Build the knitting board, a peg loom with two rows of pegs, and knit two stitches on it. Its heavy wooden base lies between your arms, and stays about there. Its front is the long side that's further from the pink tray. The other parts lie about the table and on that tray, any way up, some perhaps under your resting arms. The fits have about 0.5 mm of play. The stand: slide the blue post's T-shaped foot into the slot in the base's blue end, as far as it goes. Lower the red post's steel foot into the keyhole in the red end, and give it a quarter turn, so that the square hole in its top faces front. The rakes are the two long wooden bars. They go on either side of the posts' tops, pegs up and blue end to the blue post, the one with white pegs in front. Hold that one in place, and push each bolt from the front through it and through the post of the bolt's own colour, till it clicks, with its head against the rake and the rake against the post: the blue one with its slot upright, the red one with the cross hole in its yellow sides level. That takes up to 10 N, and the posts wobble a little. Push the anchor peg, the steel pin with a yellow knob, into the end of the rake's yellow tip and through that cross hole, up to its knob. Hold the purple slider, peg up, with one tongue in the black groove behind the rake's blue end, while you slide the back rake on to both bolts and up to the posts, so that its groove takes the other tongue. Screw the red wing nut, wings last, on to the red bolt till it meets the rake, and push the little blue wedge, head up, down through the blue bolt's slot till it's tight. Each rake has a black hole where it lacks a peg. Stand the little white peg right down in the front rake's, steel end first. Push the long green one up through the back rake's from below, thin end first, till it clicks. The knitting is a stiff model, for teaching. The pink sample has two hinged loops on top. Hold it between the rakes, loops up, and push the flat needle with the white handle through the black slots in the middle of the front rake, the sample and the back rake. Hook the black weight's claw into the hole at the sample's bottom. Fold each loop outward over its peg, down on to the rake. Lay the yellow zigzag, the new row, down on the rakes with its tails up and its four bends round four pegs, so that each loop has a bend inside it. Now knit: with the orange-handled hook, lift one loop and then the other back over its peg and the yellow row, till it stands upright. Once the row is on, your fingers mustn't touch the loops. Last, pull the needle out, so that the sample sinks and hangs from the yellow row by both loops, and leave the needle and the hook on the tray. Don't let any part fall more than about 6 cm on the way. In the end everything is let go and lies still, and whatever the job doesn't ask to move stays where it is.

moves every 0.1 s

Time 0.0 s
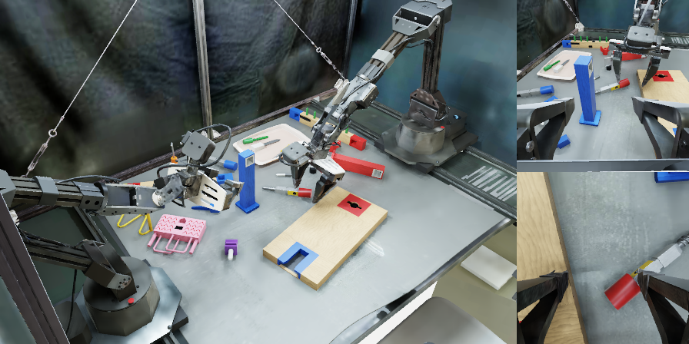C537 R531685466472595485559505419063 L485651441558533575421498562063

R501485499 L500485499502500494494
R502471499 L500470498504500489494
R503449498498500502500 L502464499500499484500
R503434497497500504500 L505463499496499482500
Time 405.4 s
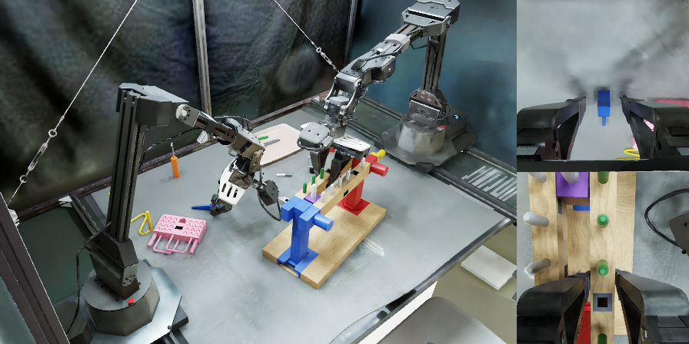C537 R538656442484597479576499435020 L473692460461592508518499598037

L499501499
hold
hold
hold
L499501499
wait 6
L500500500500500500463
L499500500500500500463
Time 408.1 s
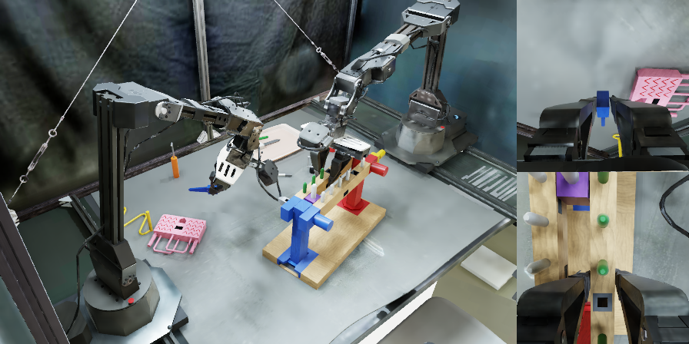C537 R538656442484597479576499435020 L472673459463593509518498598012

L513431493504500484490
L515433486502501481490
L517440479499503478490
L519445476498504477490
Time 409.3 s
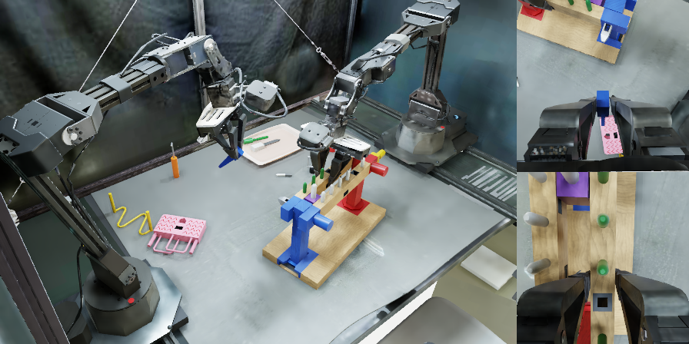C537 R538656442484597479576499435020 L491631433531595491537496593012

L526471476493512480490
L526472477493512480490
L527473479493512480490
L527473480493512480490
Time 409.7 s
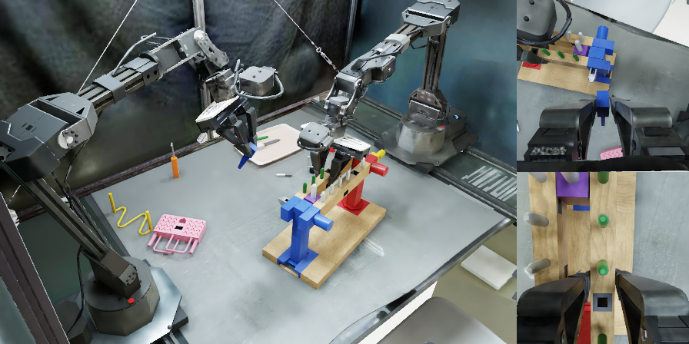C537 R538656442484597479576499435020 L499623424548585477549495587012

L527476483492512481490
L527477485492512480490
L527483489490511481490
L528488493489511481490
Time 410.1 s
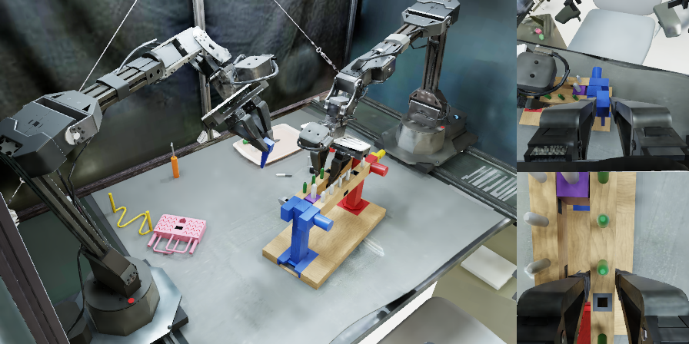C537 R538656442484597479576499435020 L507617419561570462560491580012

L529503500486509483490
L528516505484507486490
L520514505488504491490
L513515504492502495490
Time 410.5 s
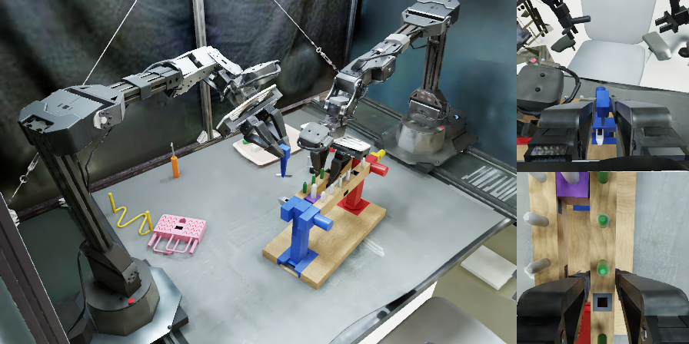C537 R538656442484597479576499435020 L515622420565555448565494576012

L509517504494501497490
L508518504495500498490
L507515503495500498490
L506508503497500498490
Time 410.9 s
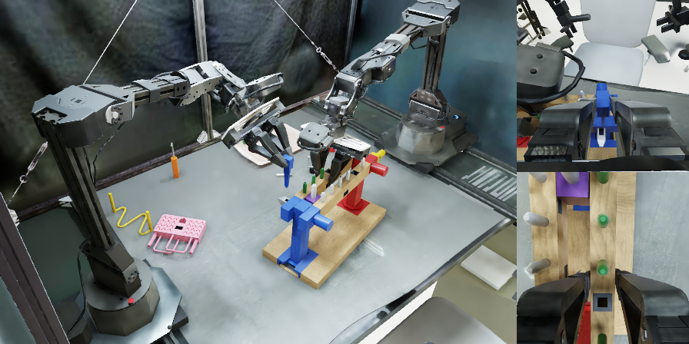C537 R538656442484597479576499435020 L516628421565552445565498576012

L504506502498500498490
L503506500
L503507500
L503507501
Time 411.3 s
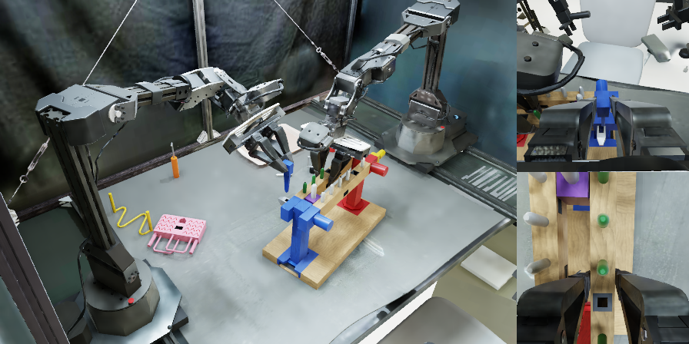C537 R538656442484597479576499435020 L517632421565552445565499576012

L503506501
L503505500498500498490
L503504500
L503501500
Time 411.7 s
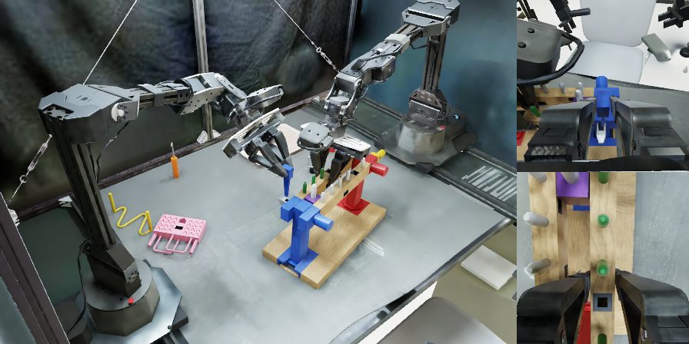C537 R538656442484597479576499435020 L517634422566551444565499576012

L504499500
L503498500
L503498500
L504497501
L503497501
L504497500
L504497500
L503497500
L503497500
L503497500
L503497500
L503497500
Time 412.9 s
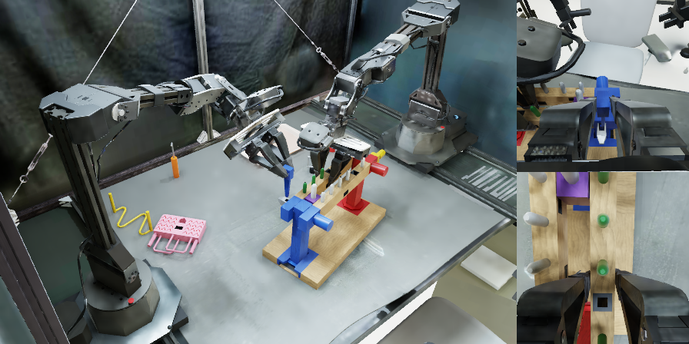C537 R538656442484597479576499435020 L517634422566550444565499576012

L503497500
L502498500
hold
hold
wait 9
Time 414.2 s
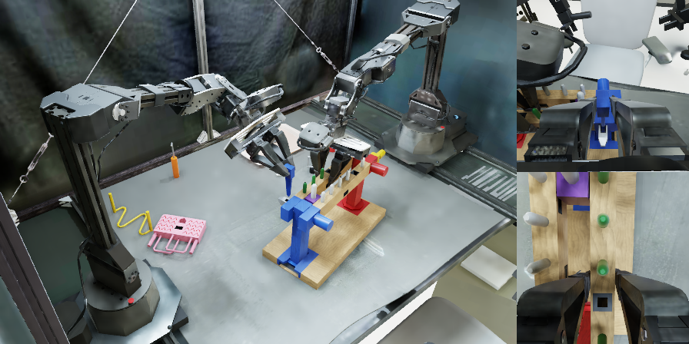C537 R538656442484597479576499435020 L517634422567549444565499576012

L500503501
L500505502
L500505501
L500503501
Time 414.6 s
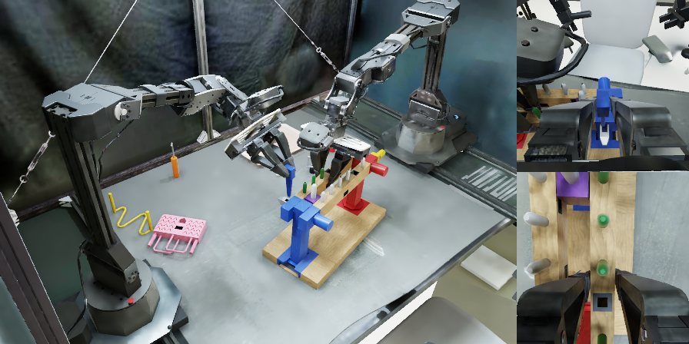C537 R538656442484597479576499435020 L518635422566549444565498576012

hold
L499502500
hold
L499504500501499500490
L499507500
L499506499
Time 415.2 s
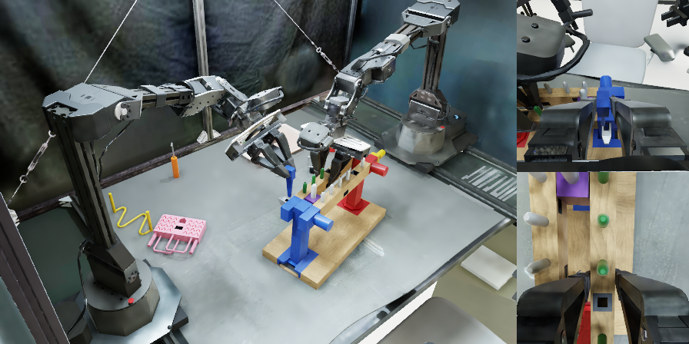C537 R538656442484597479576499435020 L518636423567550445565497576012

L498504498
L498503498
L498503498
L498502498
L498502498
L498502498
L498503498
L498502498
L498502498
L498502498
L499502498
L498502498
L498502498
L498503497498500501490
L498503497
L498503497
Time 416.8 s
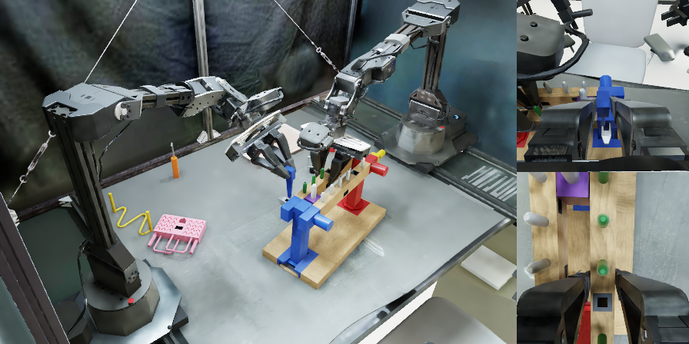C537 R538656442484597479576499435020 L518636422567550445565497576012

L498503498
L498503498
L498503498
L498503498
L498503498
L499502499
hold
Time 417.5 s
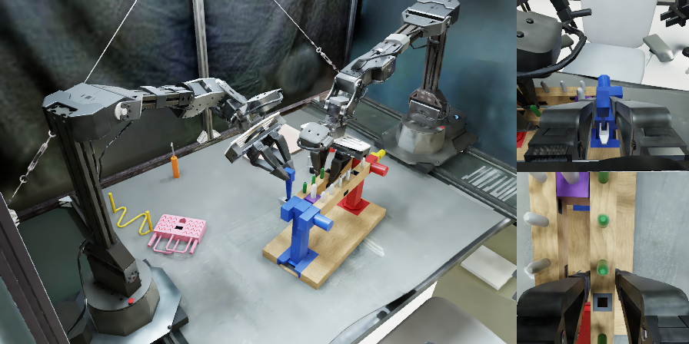C537 R538656442484597479576499435020 L517636422567549444565498576012

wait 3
L499504500500500501490
L499508501
L499507501
L499507501
L499508501502500501490
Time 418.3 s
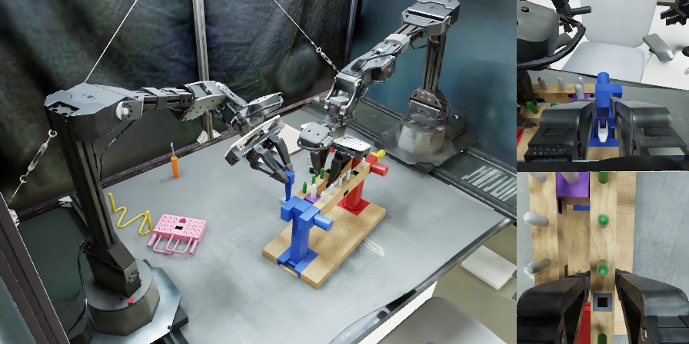C537 R538656442484597479576499435020 L517638422566550444565499576012

L499507502
L499507500
L499508500
L499506500
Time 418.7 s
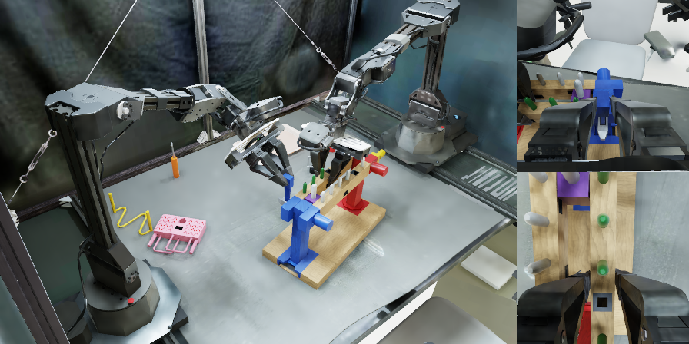C537 R538656442484597479576499435020 L517640422566550445565499576012

L500504500
L500503500
L500502500
L500502500
L500502500
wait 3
L499505500501501501490
L499509500501500502490
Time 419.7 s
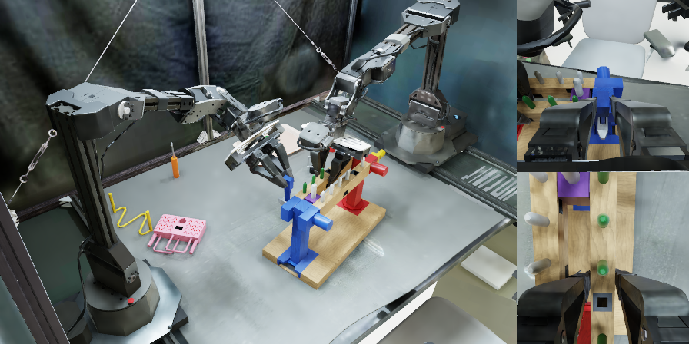C537 R538656442484597479576499435020 L517642422566551445565499576012

L498510500501500503490
L498510500501500503490
L498509501
L499510501502500502490
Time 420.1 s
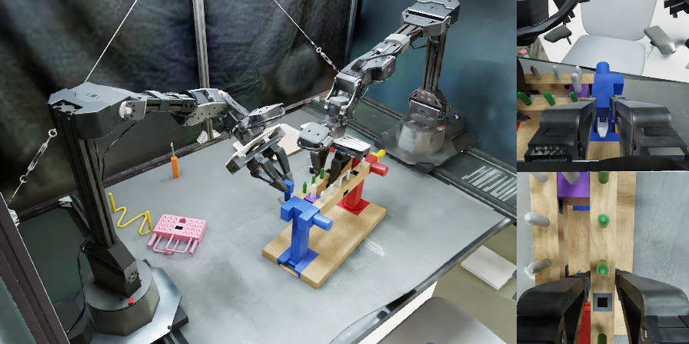C537 R538656442484597480576499435020 L517644422565553445565499576012

L499507501
L498504501
L498503502
L498503501
L498503502
L498503501
L498503501
L498503501
L499501501
L499499502
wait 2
L500499502
L500498502
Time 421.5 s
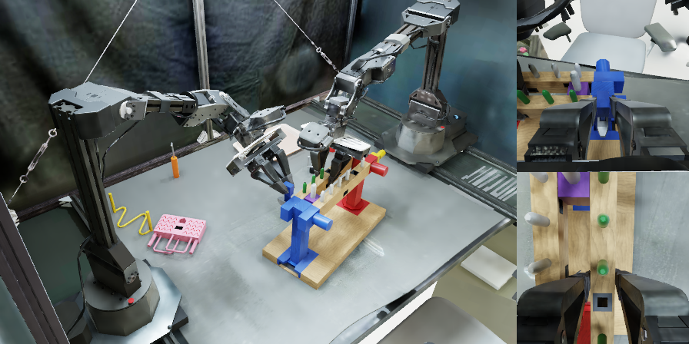C537 R538656442484597480576499435020 L517645422564554445565499576012

hold
hold
L500499502
L500499502
L500498502
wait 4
L500499502
L499504501
L498510501
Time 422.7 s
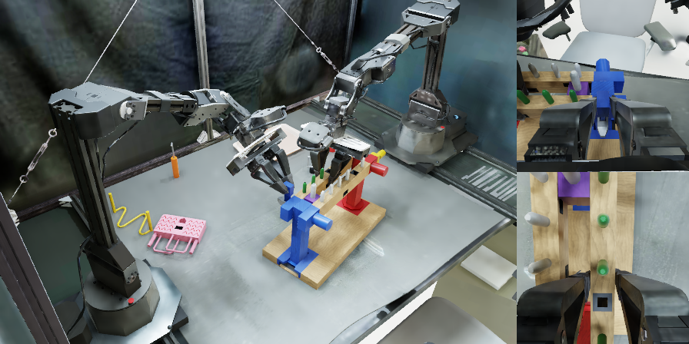C537 R538656442484597480576499435020 L517645422564554446565499576012

L498512501
L498515500
L498515501
L498516501500499503490
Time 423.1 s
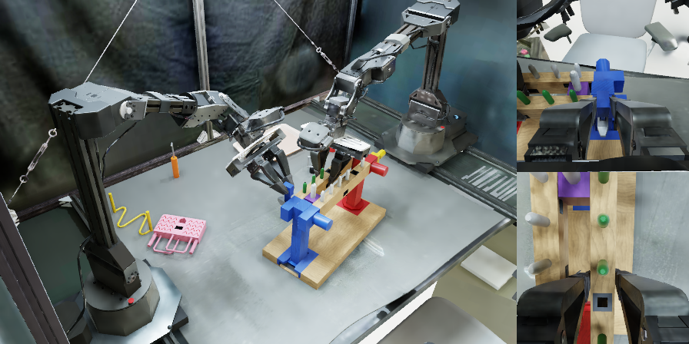C537 R538656442484597480576499435020 L517645422565553446565497576012

L497517501500499504490
L496518500500499504490
L496518500499499504490
L496517500499499504490
L496518500500500504490
L496517500500500504490
L498513500499500502490
L501508501499499501490
L500508501
L500509500
L500509500
L500510500
L500509500
L499509501
L500509500
L500509500
L500509500
L500509500
L500509500
L499509501
L500509500
L501505501
L502501501499499500490
L501501502499499500518
L501501501500500500518
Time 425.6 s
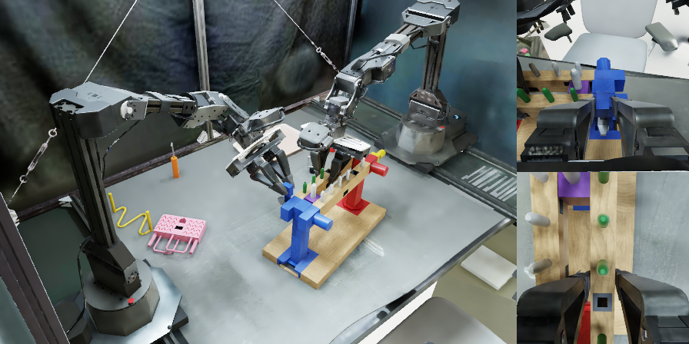C537 R538656442484597479576499435020 L517646422565553446565498576021

L501501501500500500514
L502500500
L502499499
L502499499
L502499499
L502499499
L502499499
L502499499
L503499498
L502499499
L502499499
L502499499
L502499499
L502499499
L502499499
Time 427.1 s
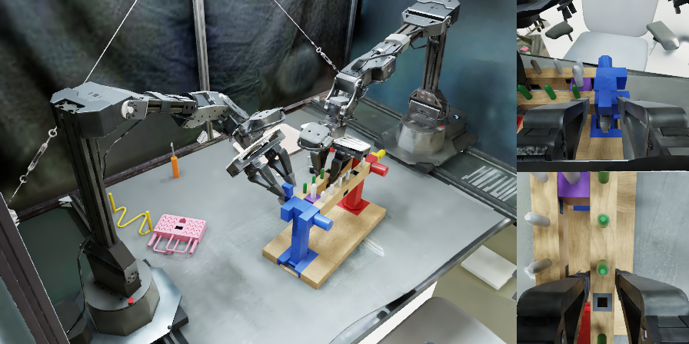C537 R538656442484597479576499435020 L517646423565554446564498576029

L501500498
L501499499
L501499499
hold
L501500498
L501499499
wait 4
R500500500500500500517
R501501500500500500517
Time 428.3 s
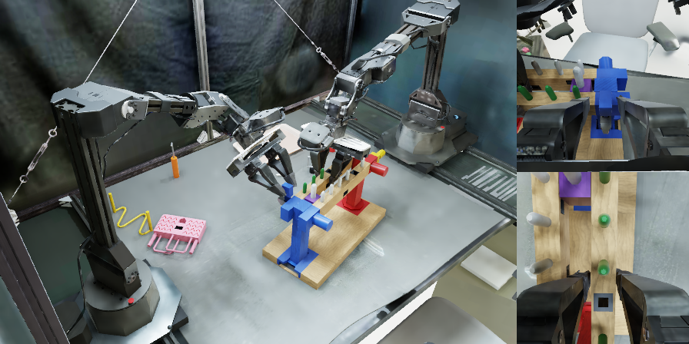C537 R538656442484597479577499436028 L518646423566553446564498576029

R501501500500500500514
R498500502
R498500502
R499500502
R498500502
R498500502
R498500502
hold
R499500502
R499501502
R499500502
R499500502
R499500502
R499500502
R499500502
R499500502
R499500502
R499500502
R498500502 L493496506
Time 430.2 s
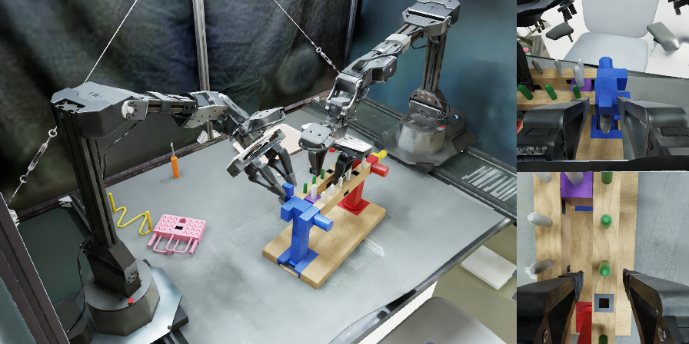C537 R538656442484596479577499436035 L518646423565553446565498576029

R498501502 L485490512
L477481517500499502500
L473474519500498504500
R499500502 L479477514500499503500
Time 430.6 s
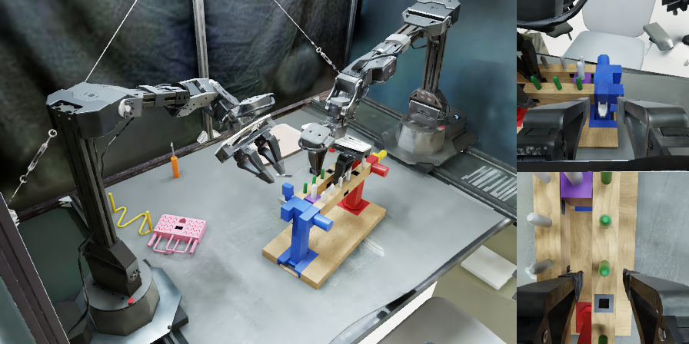C537 R538656442484596479577499436035 L511640427564554446564500576029

R502489503 L482478501500498509500
R505477505 L483478491500496515500
R503465512500502500500 L483479486502495517500
R499456515499504501500 L485483483503495517500
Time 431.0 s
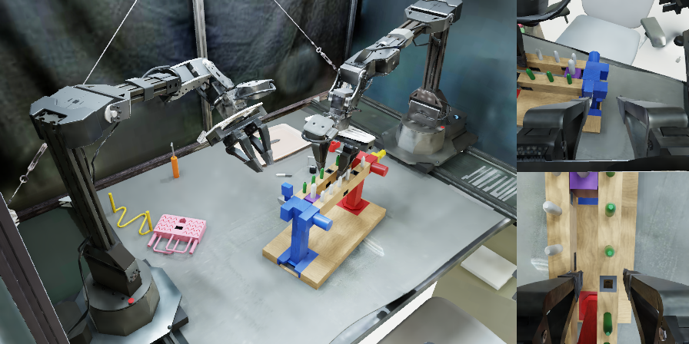C537 R541650444486597480577498436036 L505633425556565449558512580029

R496462514499505501500 L489487487503496513500
R490474524500510500510 L490489488503495511500
R485484536500514499510 L489489489503493511500
R483488540501515499506 L490490489503494511500
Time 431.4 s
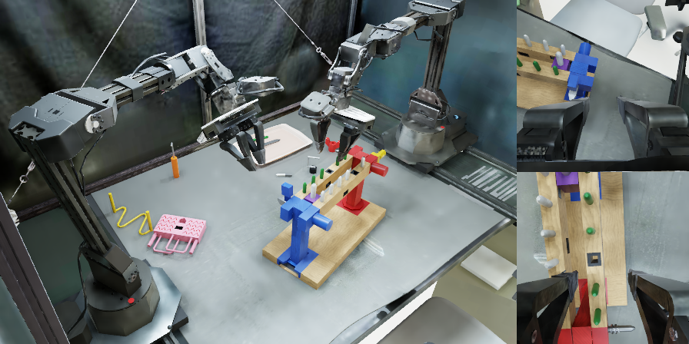C537 R540642451485597481570497428045 L501629420549574454550519585029

R485496543501516498500 L490490490504493511500
R488501545502517498500 L489490490504492511500
R490503540502516498500 L490491492504492509500
R491505542502516498500 L489492492505491509500
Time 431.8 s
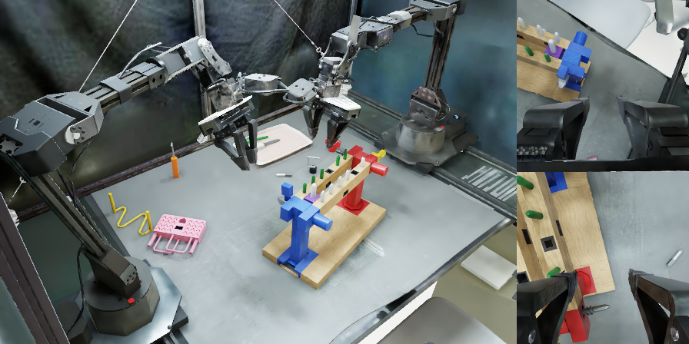C537 R537643464485598485555496417046 L497626416543582462538522590029

R492507543502516498500 L488491492505490509500
R492507541502515498500 L489492493505491508500
R493509542502516498500 L489492493505490507500
R496510541502516498500 L489493494505489507500
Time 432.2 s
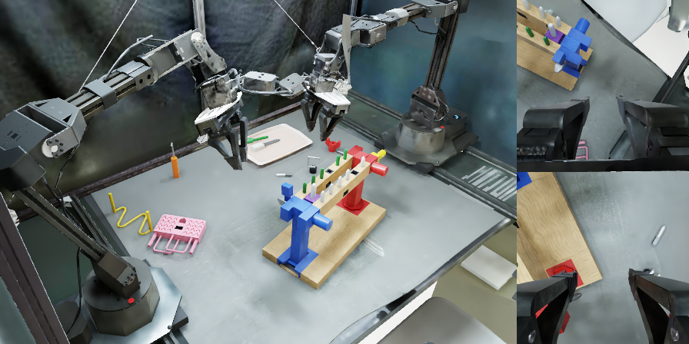C537 R536646476486598489540495408046 L493623413539588472523520595029

R496510539502515498500 L490493495505489506500
R496506527502510499500 L494497498503493504500
R496505523502508499500 L495497499503495502500
R499506521501508499500 L495498500503494502500
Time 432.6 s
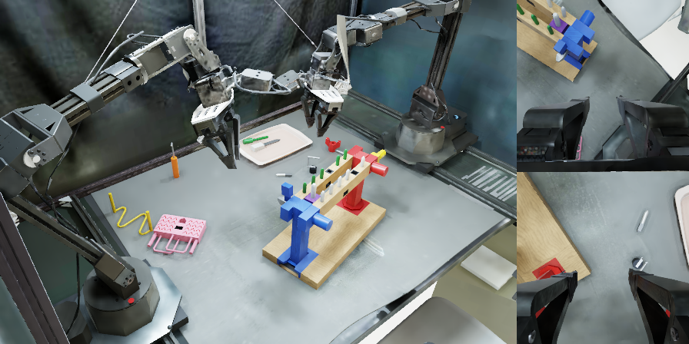C537 R536648484487599491529495404046 L490621412537590479513517598029

R499506522501508499500 L495498499503494502500
R497505521501508499500 L496500500502495503500
R498504517501506499500 L497501500501496502500
R498504515501505499500 L497502501501497502500
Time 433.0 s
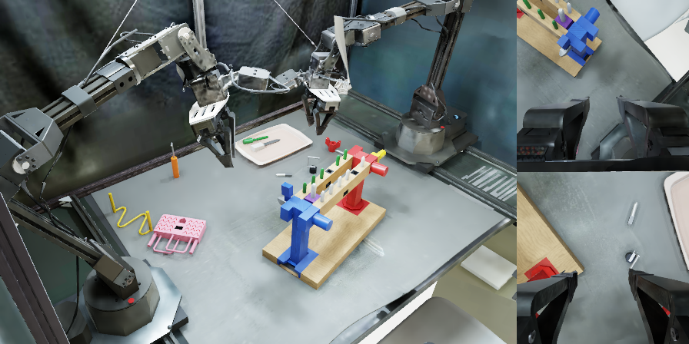C537 R537650489488599492523495403046 L489620411537591483508515599029

R498504515502505499500 L498501500501497502500
R498504515501506500500 L498502500501497502500
R498504515501506500500 L498502500501497502500
R498503513501504500500 L498503501501497502500
